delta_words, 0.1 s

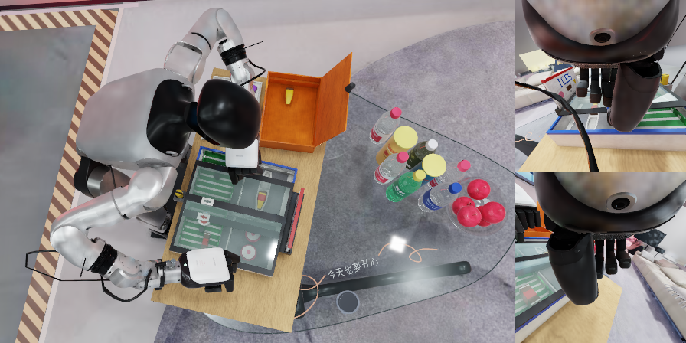R -83 1159 47, 17 97 -19, 92 -9 37, 33, tips 6 89 208, -10 171 200, -14 78 131, -32 79 122, -52 87 115. L -32 1208 339, -19 98 -3, 23 7 97, 16, tips -58 -102 196, -70 -161 185, -50 -79 119, -66 -79 108, -83 -83 96. Camera 1457, 0 96 27, 100 0 0

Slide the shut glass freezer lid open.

R right 0 open 8t500500500i500500500l500500500 L left 9 up 1 near 36 tipaway 0 close 16i500501500m500500500
